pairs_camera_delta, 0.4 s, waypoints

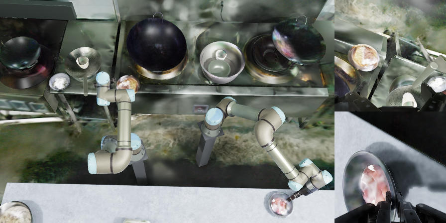R 835 597 2096, -52 63 58, 71 -7 70, 11. L -418 -184 2079, -15 3 99, -94 30 -15, 88. Camera 2160, 0 -48 -88

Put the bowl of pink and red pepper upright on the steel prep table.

R: position x=-10 y=+13 z=-3 rotation rx=-0.2 ry=-0.4 rz=+0.5 grip=-11
